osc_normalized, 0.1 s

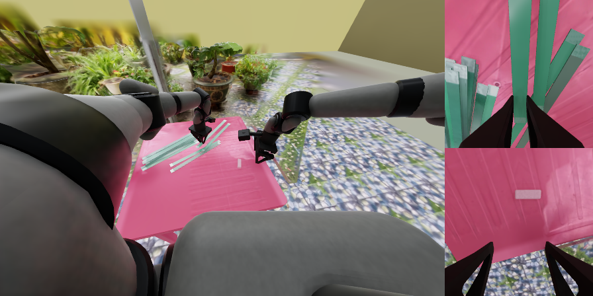R 406 -90 101, 2 18 -98, 99 -11 0, 67. L 563 167 31, 0 0 -100, -53 -85 0, 17. Base. Camera 67 62 500, 69 -1 -73, 0 -100 1

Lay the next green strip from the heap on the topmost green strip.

[0.000, 0.000, 0.000, 0.000, 0.000, 0.000, -0.52, -0.006, -0.007, -0.021, -0.006, 0.004, -0.001, 1.00, 0.000, 0.000, 0.000]
